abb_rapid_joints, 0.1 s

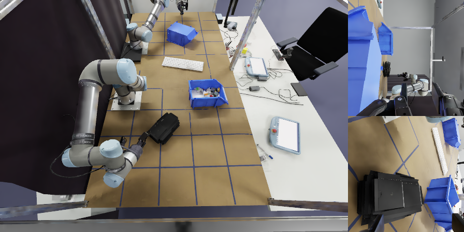R joints 3 -56 68 -46 -70 115, 249 -827 233, 29 80 -53, 38 41 83, 87. L joints -31 -155 -33 -177 52 91, 537 697 233, 15 -99 8, 4 8 100, 35. Camera 421 -1131 1018, 0 49 -87, 100 -1 -1
T_ROB_R: MoveAbsJ [3.3,-55.6,67.8,-45.9,-70.1,115.4], vmax, fine, tool0;
T_ROB_R: g_MoveTo 87.2;
T_ROB_L: MoveAbsJ [-30.6,-155.2,-33.2,-177.4,52.2,91.4], vmax, fine, tool0;
T_ROB_L: g_MoveTo 35.4;

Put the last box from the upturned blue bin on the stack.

Stop;
